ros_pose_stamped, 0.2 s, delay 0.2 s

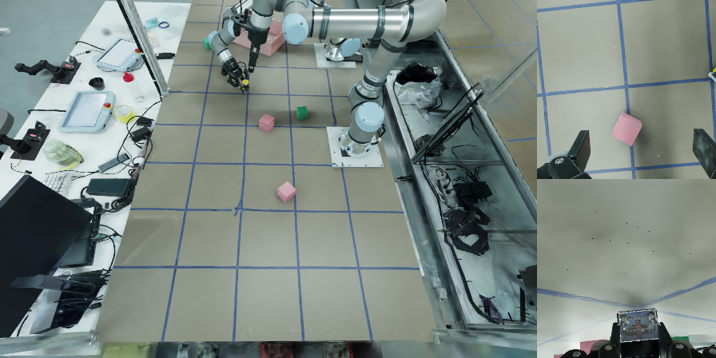R 568 -16 31, -55 60 -58, -76 -65 6, 34. L 512 218 349, 21 1 -98, -7 -100 -2, 88. Camera 459 1128 1013, -2 -49 -87, -100 0 3
right_pose: {position: {x: 0.5675, y: -0.0157, z: 0.0307}, orientation: {x: -0.802, y: 0.385, z: 0.424, w: 0.168}}
right_gripper: {position: 0.0337}
left_pose: {position: {x: 0.5119, y: 0.2183, z: 0.3495}, orientation: {x: -0.994, y: 0.037, z: -0.104, w: 0.007}}
left_gripper: {position: 0.0876}

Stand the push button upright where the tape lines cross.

right_pose: {position: {x: 0.5666, y: -0.0138, z: 0.0246}, orientation: {x: -0.800, y: 0.387, z: 0.427, w: 0.166}}
right_gripper: {position: 0.0001}
